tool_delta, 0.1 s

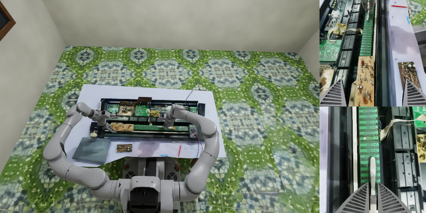R 75 1342 669, -20 98 8, 7 -6 100, 14. L -332 1228 626, 54 84 7, 2 7 -100, 118. Camera 1416, 2 84 55, 100 -2 0

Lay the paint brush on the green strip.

R500501501500500500513 L498502502499500500502
